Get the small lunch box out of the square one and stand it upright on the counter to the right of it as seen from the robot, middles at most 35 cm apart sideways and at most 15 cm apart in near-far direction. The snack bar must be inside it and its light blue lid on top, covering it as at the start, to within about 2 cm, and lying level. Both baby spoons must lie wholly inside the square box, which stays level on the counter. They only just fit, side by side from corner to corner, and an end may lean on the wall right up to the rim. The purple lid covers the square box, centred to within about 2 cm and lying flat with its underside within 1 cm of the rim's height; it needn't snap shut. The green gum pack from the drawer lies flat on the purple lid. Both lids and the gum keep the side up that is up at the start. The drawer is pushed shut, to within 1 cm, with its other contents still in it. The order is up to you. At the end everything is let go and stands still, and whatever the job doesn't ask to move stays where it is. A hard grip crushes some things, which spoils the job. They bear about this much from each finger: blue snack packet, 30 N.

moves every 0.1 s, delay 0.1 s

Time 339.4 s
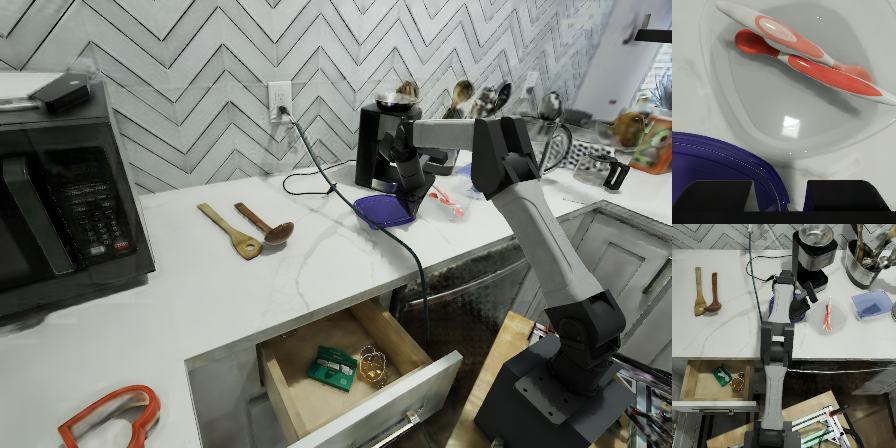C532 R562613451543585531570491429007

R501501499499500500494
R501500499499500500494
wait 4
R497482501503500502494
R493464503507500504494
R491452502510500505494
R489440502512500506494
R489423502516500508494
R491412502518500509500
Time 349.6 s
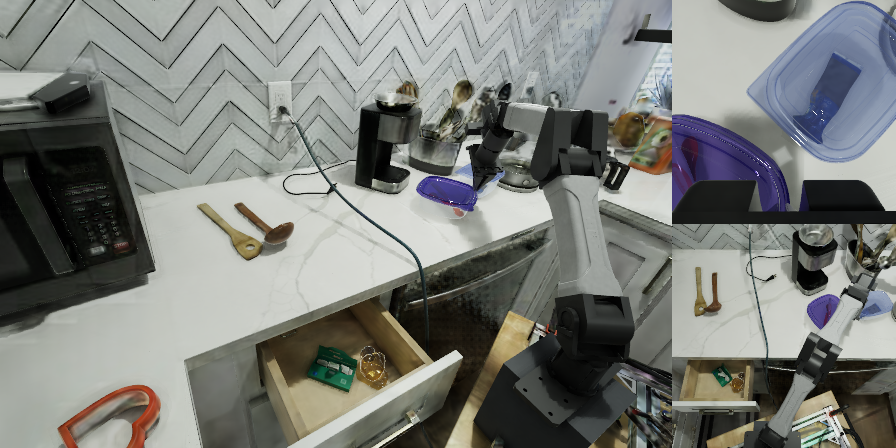C532 R611600472506586551600493501005

R499496501
R499496501
R499496501
R499496501
R500496501
R500496501
R500496500
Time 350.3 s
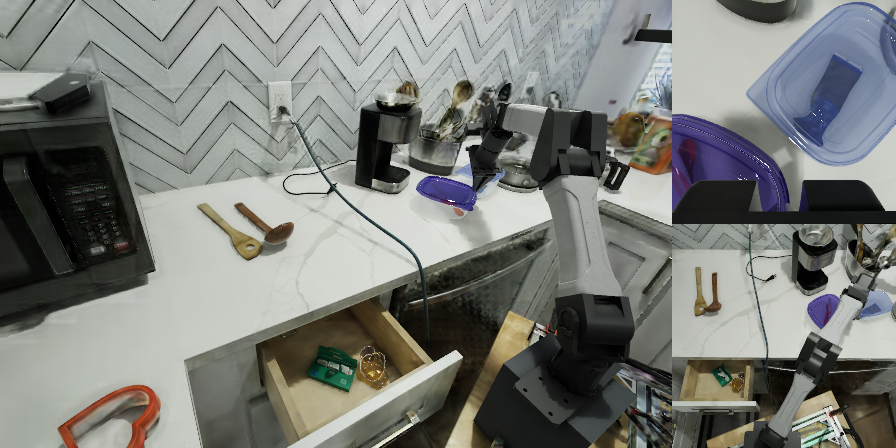C532 R611600473506586551600493501005

R500498499
R500499499
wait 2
R500499499500500500514
R500499499500500500514
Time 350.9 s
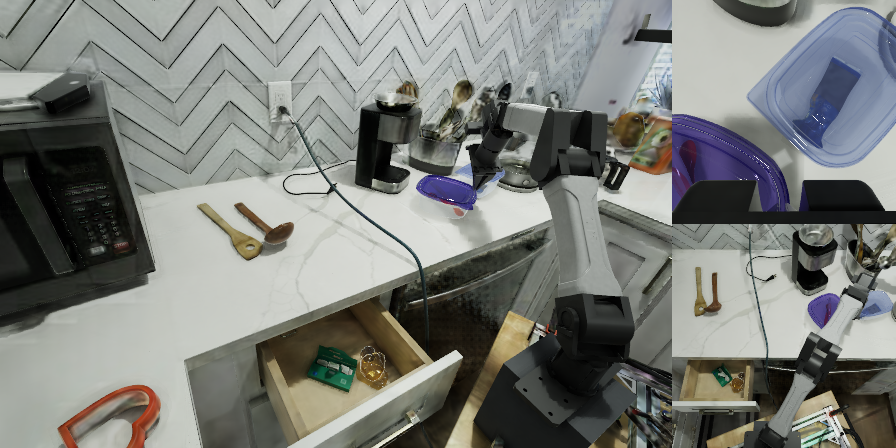C532 R611599473506585552600493500005

R500499499500500500513
hold
hold
hold
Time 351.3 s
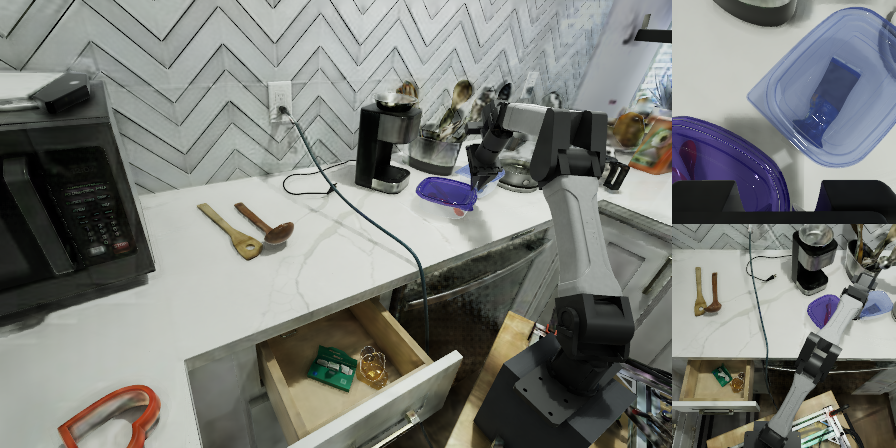C532 R611599473506585552600493500018

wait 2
R500487499502500500500
R500474499505500500500
R500462500507500500500
R499450500510500499500
R499432499514500499500
R498417497516500499500
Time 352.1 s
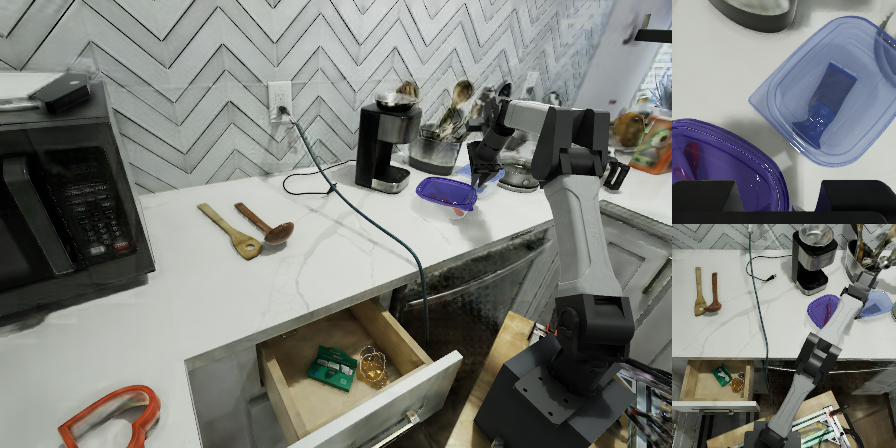C532 R611594474506583555600493500018

R486424492514497500500
R472438488511495500500
R460462484505493500500
R450481482501491501500
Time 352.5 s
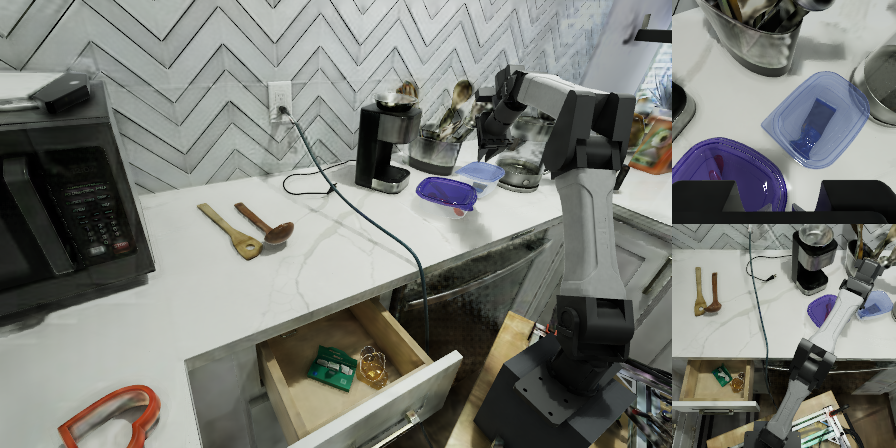C532 R606574473504575566600492502018

R450494481498491501500
R467497485498494501500
R471493484499495501500
R469487481500495501500
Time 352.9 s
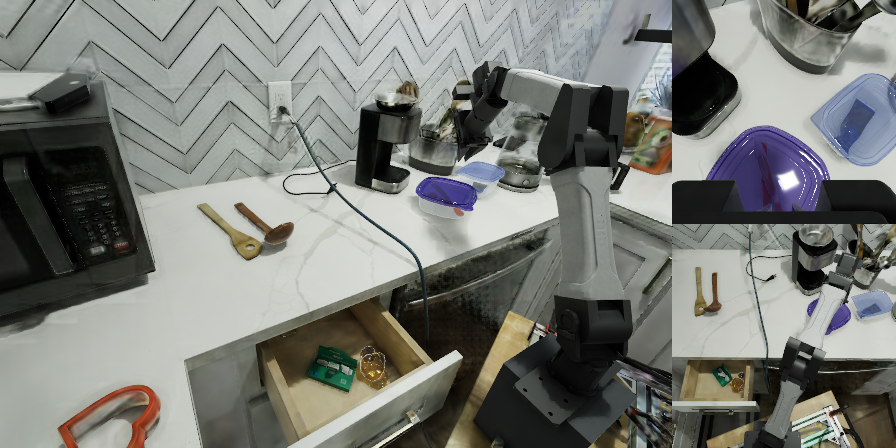C532 R592576469497577563599492513018

R463486477500494501500
R457485475500492501500
R454485474500492501500
R458487473499493502500
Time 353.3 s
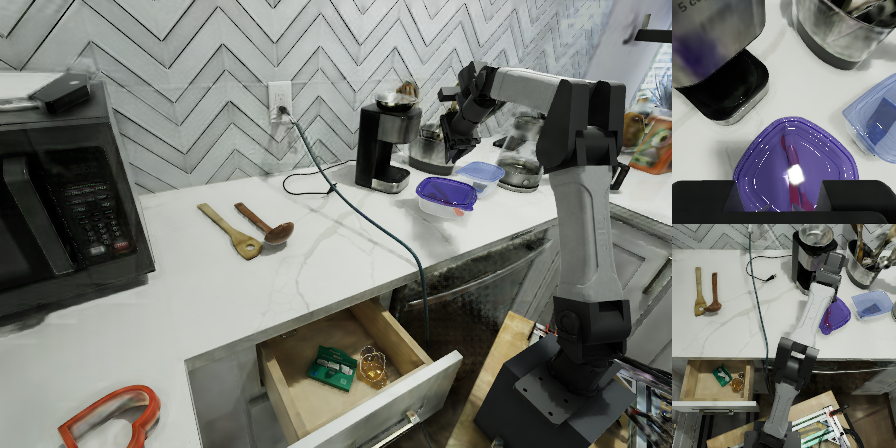C532 R579576463492579561597493522018

R463489471499493501500
R465490469498493501500
R466490469498493501500
R465490467498493501500
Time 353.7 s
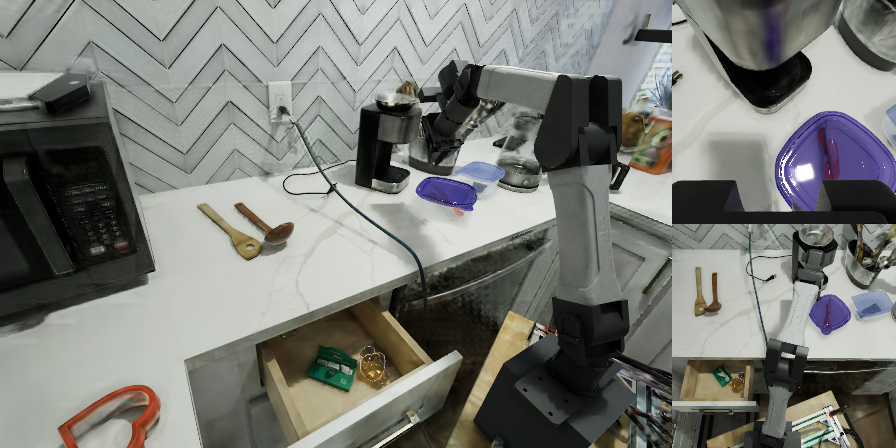C532 R568576457487580559595493531018

R466491464498493501500
R469492463497493501500
R470492463497493501500
R470492462497493501500
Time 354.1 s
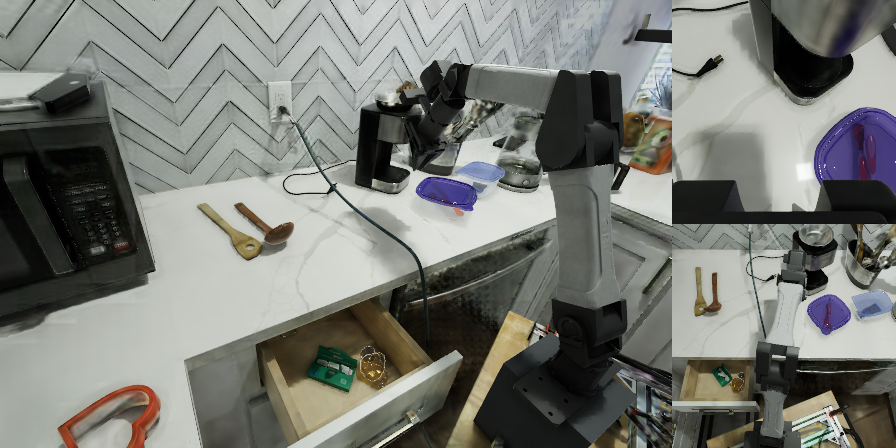C532 R556576448481581555591494540018

R470493459497493501500
R480493467498495501500
R481493466498495500500
R481493465498494500500
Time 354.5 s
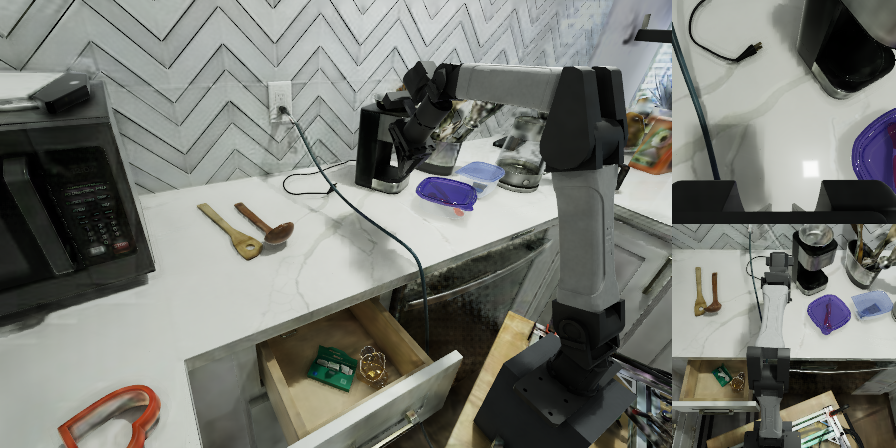C532 R546576438476583551587495549018

R478495460497493500500
R484494468498495500500
R485494465498495500500
R486495463497495500500
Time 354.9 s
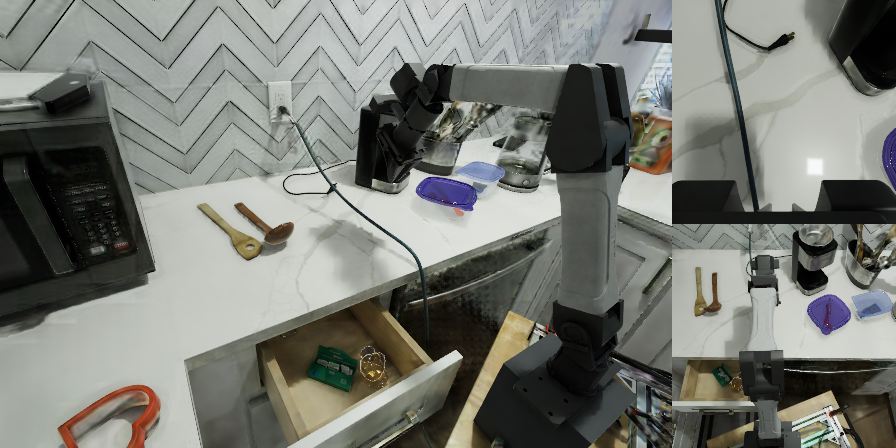C532 R538577429473584547582495556018

R484496458497493500500
R481495454497492500500
R481496451497491499500
R484496453497492499500
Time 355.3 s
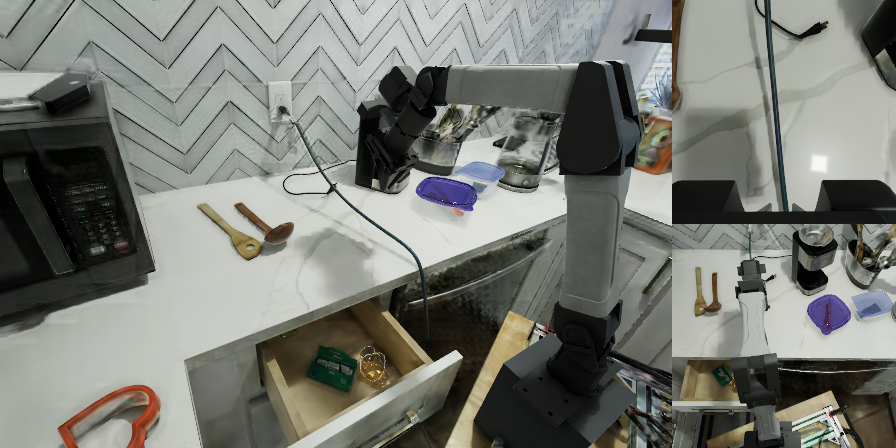C532 R531578418469586542577496564018

R488497452497492499500
R491499452497492499500
R493499454497493499500
R493498454497493499500
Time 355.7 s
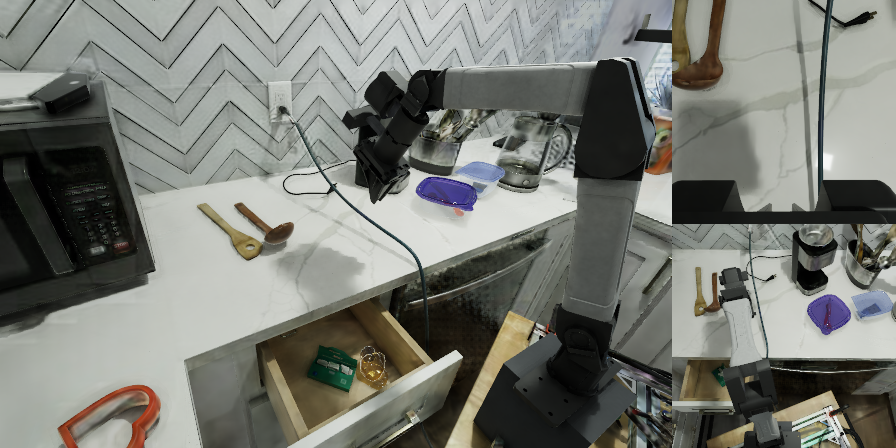C532 R526579406467587536570497571018

R494499453497492499500
R496500450497492498500
R500499463497495498500
R502499463497494498500
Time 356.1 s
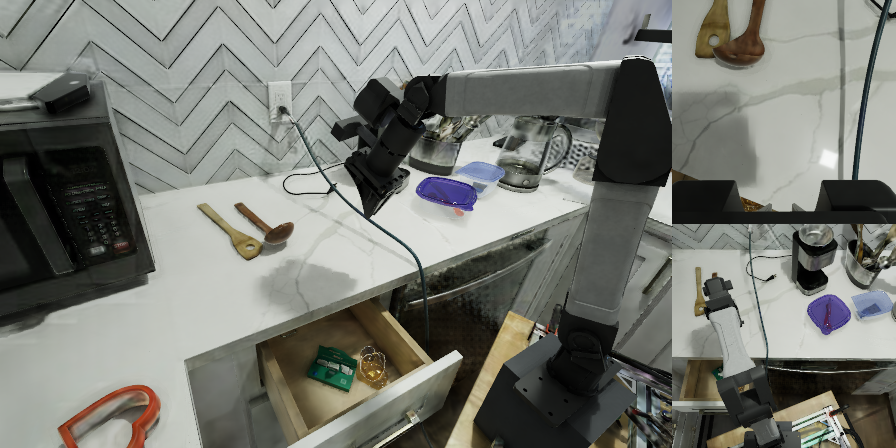C532 R522580392465589531562497579018

R504500461498494498500
R505502453497492498500
R505502448497490498500
R506502449497490498500
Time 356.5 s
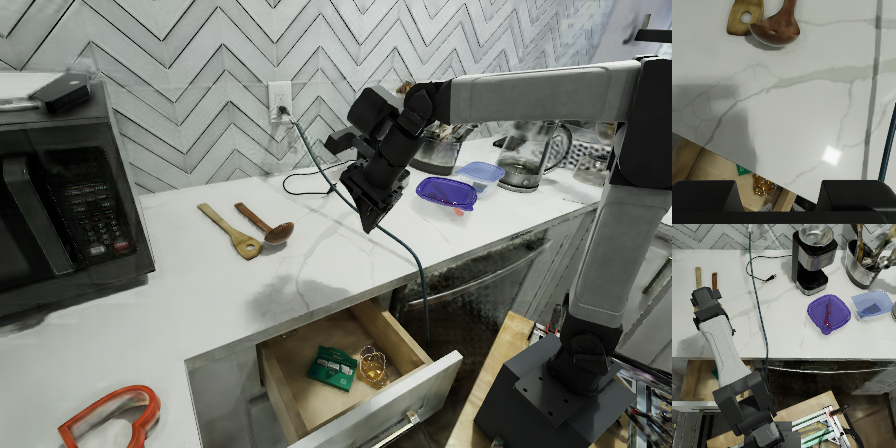C532 R521582380464590525554498584018

R508503453497491497500
R508508454497492497500
R508514455497492496500
R508515462497494496500
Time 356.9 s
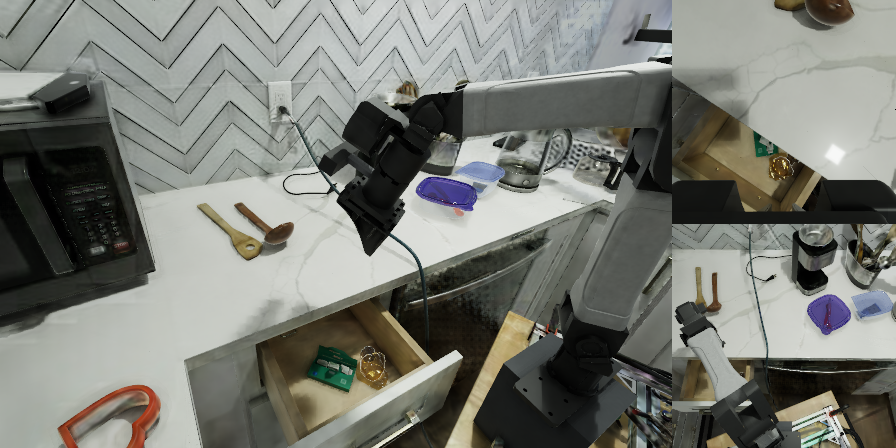C532 R522584366465592518543498590018

R503520469498495497500
R499524473499496498500
R497524476499497499500
R493530481500498500500
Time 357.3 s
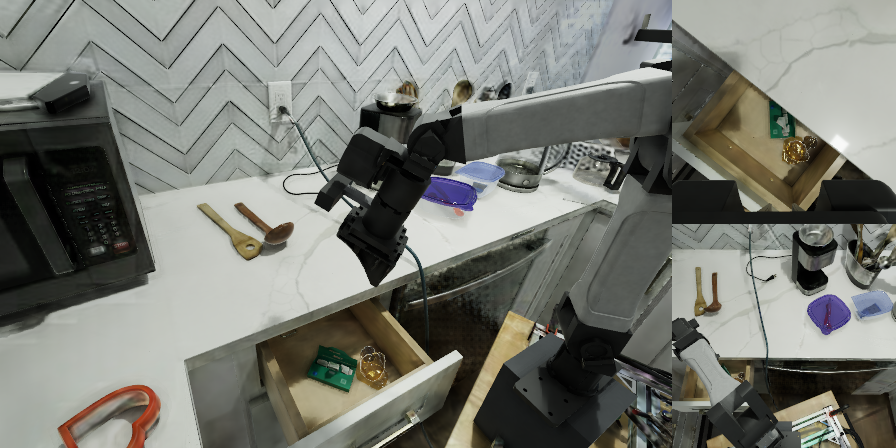C532 R524592353470595512534499594018

R488535486500500500500
R486544488
R488536491
R489536492
